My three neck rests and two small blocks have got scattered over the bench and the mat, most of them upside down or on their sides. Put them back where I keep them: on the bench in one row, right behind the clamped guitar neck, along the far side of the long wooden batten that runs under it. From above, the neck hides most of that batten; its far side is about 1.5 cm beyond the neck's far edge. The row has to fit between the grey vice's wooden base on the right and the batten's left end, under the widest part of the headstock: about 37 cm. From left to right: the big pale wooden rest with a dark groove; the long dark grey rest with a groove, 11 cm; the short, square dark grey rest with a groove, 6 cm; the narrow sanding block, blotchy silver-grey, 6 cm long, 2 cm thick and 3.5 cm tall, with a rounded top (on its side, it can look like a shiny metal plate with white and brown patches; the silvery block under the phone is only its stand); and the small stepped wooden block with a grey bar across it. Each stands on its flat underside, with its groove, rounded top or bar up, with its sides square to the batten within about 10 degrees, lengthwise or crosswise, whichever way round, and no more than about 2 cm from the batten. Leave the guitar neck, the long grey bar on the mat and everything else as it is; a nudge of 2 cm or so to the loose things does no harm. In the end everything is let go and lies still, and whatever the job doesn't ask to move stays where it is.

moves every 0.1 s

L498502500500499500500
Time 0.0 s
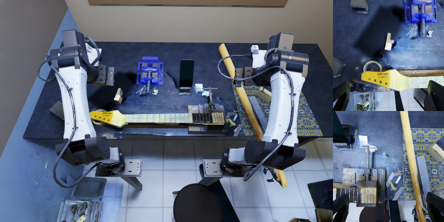C561 R582644364499588548600499505098 L437644364500590544600501499098

L495504500500498500500
L484514499500492500500
L473522498501487501500
L477517498501488501500
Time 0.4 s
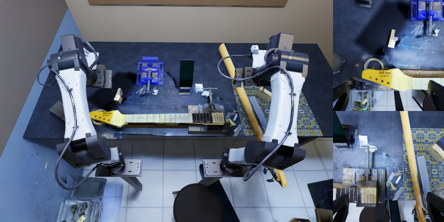C561 R582644364499588548600499505098 L433650363497591541600501506098

L475515500504487502500
L471515502505486502500
L468520500504484502500
L465521501504482502500
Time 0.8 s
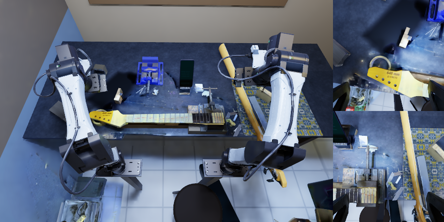C561 R582644364499588548600499505098 L424658363491591541598501519098

L465521503504482502500
L465519502505483502500
L464519502505482503500
L463521502505482503500
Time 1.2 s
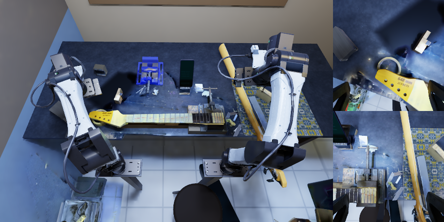C561 R582644364499588548600499505098 L414666362483590540593501536098

L465520502504482503500
L463521502504482503500
L462523502504481503500
L463525502503482503500
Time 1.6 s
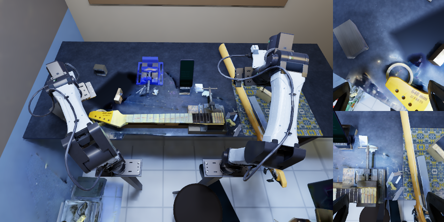C561 R582644364499588548600499505098 L404674361475589538586502552098

L462526501502481502500
L461525502503481503500
L462524501503481503500
L462526500502481503500
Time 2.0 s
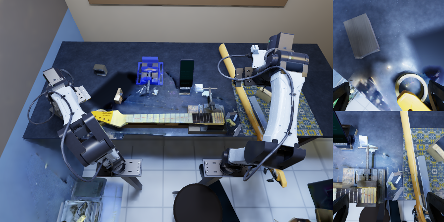C561 R582644364499588548600499505098 L393683361469589533575502566098

L461526500502481503500
L462524500502481503500
L463524499502481503500
L467521499502483503500
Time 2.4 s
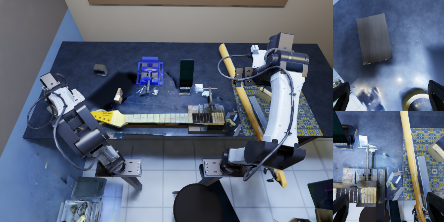C561 R582644364499588548600499505098 L384690361463589529565502576098

L472517498502486503500
L479515499502489502500
L483514500501492502500
L486514501501494501500
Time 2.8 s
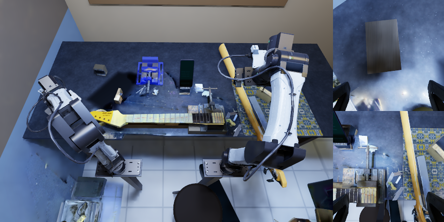C561 R582644364499588548600499505098 L377695361459587526556501583098

L488516500500496500500
L490514499500496500500
L492513500
L494512501
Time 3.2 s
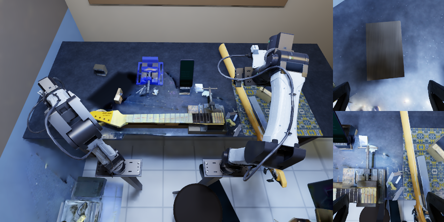C561 R582644364499588548600499505098 L375698362458587526555501584098

L495511500
L495511499500498499500
L495512499
L496510498
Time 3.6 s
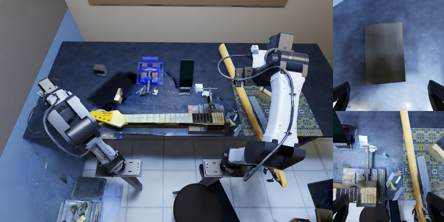C561 R582644364499588548600499505098 L373700362458587526554501584098

L498509498
L499507498
L499506498
L500506498
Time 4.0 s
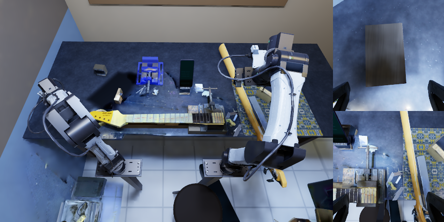C561 R582644364499588548600499505098 L373701363458587526554501584098

L500506498
L500506498
L500504498
L500502499
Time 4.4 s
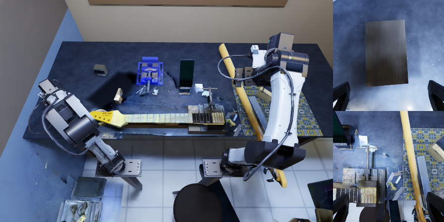C561 R582644364499588548600499505098 L373702362459588525553501585098

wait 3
R497500501 L498503501
R495500501500500502500 L495506501
R483501505500501506500 L493509502
R471501508499501511500 L492511503
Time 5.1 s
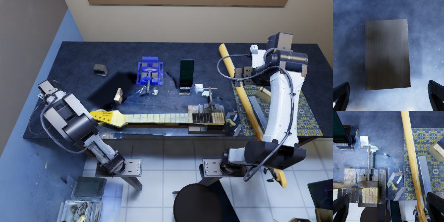C561 R580644364497588548600500505098 L372705362459588525552500585098

R459502511499501516500 L492511505
R454502513498502519500 L492510506
R465500511499503516500 L494506505
R463499511496503518500 L493505505
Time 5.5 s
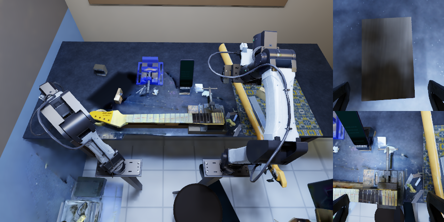C561 R569645367486588546599513506098 L370708363460588524552500585098

R461498512494502520500 L493506505
R465498510495501517500 L494505504
R461498508492501519500 L493507504
R458496507491501520500 L493507505
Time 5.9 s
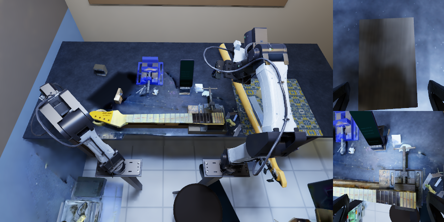C561 R560646370474587542596527503098 L369711364459588525552500586098

R463495507492500518500 L493505505
R460498506489500519500 L494506505
R457498505487500520500 L493505505
R463496503489499517500 L493503505
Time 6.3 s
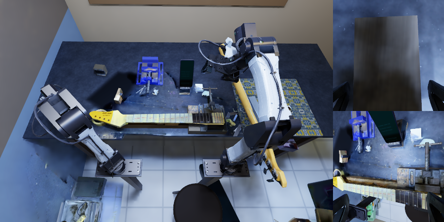C561 R547646374458585533590544500098 L368714364460588524551500586098

R460497503487499518500 L493503505
R458497503486499520500 L493502505
R465496502488499517500 L494500505
R461497503487498518500 L494498505
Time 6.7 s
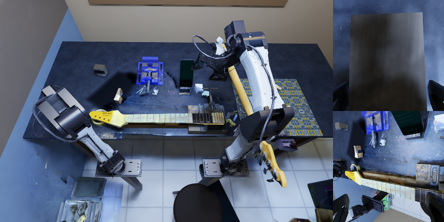C561 R537647376446581523582557494098 L367717365460588524551500586098

R458495504486498520500 L495496504
R464494503489498517500 L495495504
R460495503487498518500 L495496504
R458494505486499520500 L496496504
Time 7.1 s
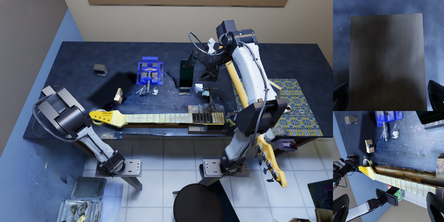C561 R527647378435575513573567488098 L367717365460588524552500586098

R464493505489499517500 L496496504
R461494506487498518500 L496496503
R458493508485498519500 L497497502
R451492509482498522500 L499498501500500500490
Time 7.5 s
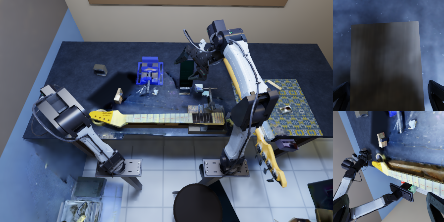C561 R516647381424565504563575479098 L366715366459587525553500585096

R449493509479498522500 L500500500500500500490
R451493508477498521500 L501501500500500499460
R453490508477499521500 L501501499500500499461
R454489507476499520500 L501497499500500499477
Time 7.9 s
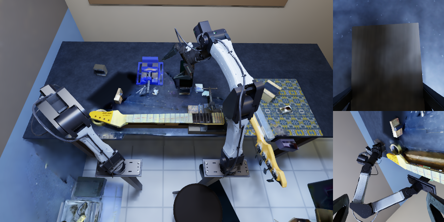C561 R503648384414551492550578463098 L366715366459587526553500585069

R455489506475500519500 L501493499500500499482
R456489507476500519500 L501478499500500499482
R458490507477500518500 L501464499500500500482
R469492505483500514500 L500464500
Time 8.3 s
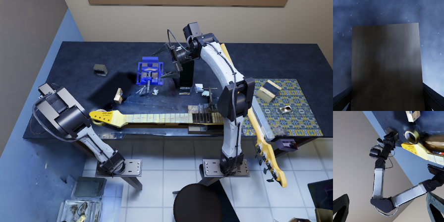C561 R492647386408537485539576448098 L366714366461589524553500585069

R473495506485499512500 L504453501502500500490
R476497506487499512500 L509448501503499499490
R481498505490499510500 L510456500503499498490
R482503502492498507500 L521460501504498493490
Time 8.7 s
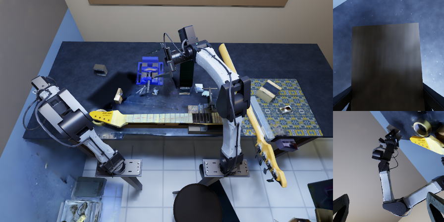C561 R485648389405526483530571437098 L367702366462589525553498585069

R483500499495498505500 L533466500505497488490
R485501498496497504500 L535472500505497486490
R483512496495497502500 L542469503506498485490
R481517497494497500500 L545468505507497483490
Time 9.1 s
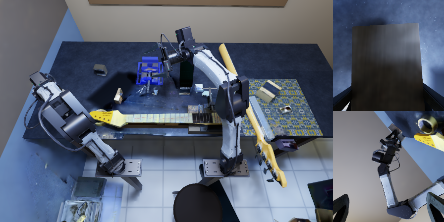C561 R481648389404523483529571435098 L373697366472592526551491586069

R480522497494497499500 L545468505507497483490
R483521498494498499500 L548468504508497482490
R488518499496499499500 L550468503508496481490
R492514501497500499500 L548469503507497482490
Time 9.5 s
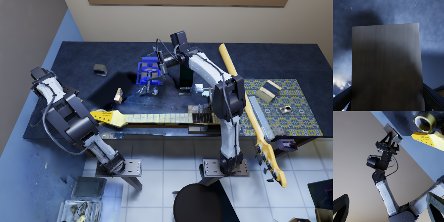C561 R477652387405523480530568433098 L386690368489594532545476586069

R494511502 L549468504507497481490
R495510501 L550467504508497480490
R495510500 L548469503507497481490
R495511500 L550468502507497480490
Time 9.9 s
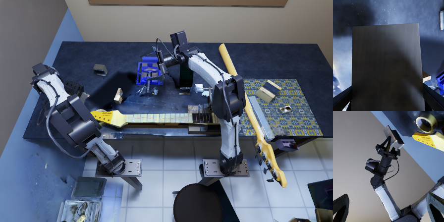C561 R476652388405522480530568433098 L396685369503593536539466585069

R495511500 L552467503508497480490
R496511500 L550468503507497481490
R496510500 L551467503508497480490
R498506500 L552466503507496479490
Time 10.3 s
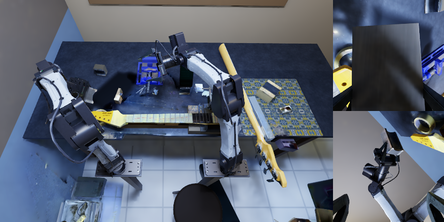C561 R475654388405523479531566432098 L410678371520589542529454584069

L549468502507497479490
L551467501507497479490
L552466501508497478490
L550468501507497479490
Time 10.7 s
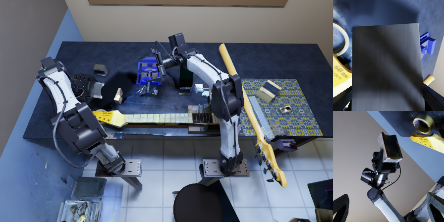C561 R475655388405523479531566432098 L421670373533581549518444581069

L552469500507497477490
L554472499506497476490
L551475498505498477490
L551472500506498477490
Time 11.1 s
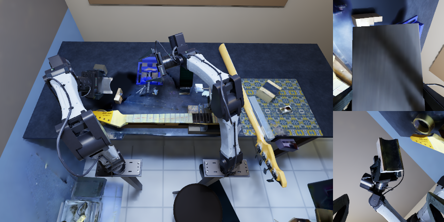C561 R475655388405523479531566432098 L433665374544573553507439579069

L550470502507497476490
L547472501507498477490
L548470502507498477490
L545470502507498477490
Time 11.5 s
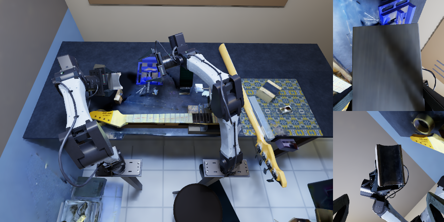C561 R475655388405523479531566432098 L447658376556559558492435575069

L543471502507498479490
L531475501506499483490
L526477502506499485490
L523479501505499487490
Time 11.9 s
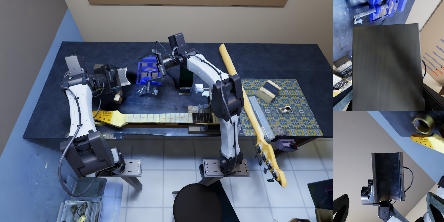C561 R475655388405523479531566432098 L455654377561549562480434572069

L524482499505500488490
L522481498505501489490
L519482498505501491490
L517484498505501492490
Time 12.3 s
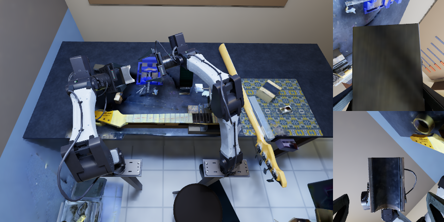C561 R475655388405523479531566432098 L459651378564544564474434571069

L516485497505502493490
L515486496505502493490
L515485496505502493490
L515487495505502494490
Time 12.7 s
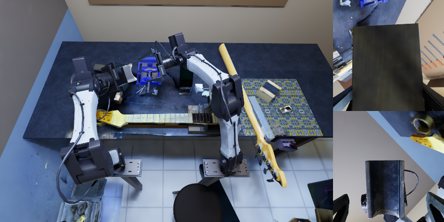C561 R475655388405523479531566432098 L462650379565539565470435570069

L513488495504502495490
L510489495504503496490
L508490495504503497490
L507491494504503498490
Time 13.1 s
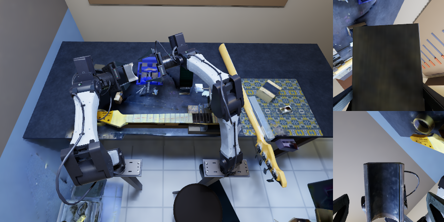C561 R475655388405523479531566432098 L463649379566538565469435569069

L507492494504503498490
L507492494504503498490
L507493495503502498490
L505495496502502499490
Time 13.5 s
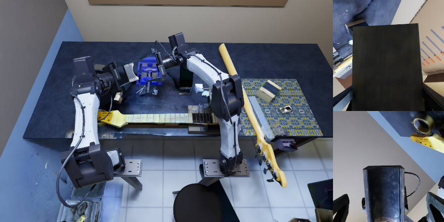C561 R475655388405523479531566432098 L464647378567535565469433568069

L503497498
hold
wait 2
R496497498
R492494495
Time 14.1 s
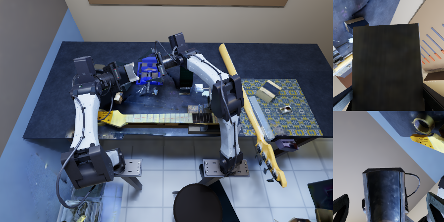C561 R475655388405523479531566432098 L465647377568534565469433568069

R488493494501499500500
R484492493
R483494494
R484500496
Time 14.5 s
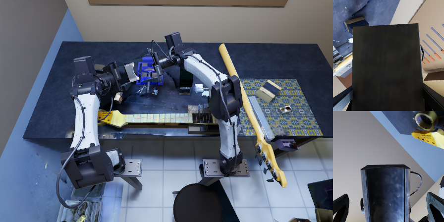C561 R471653385405523478532567433098 L465647377568534565469433568069

R484504498
R484505500
R484507500
R484509501
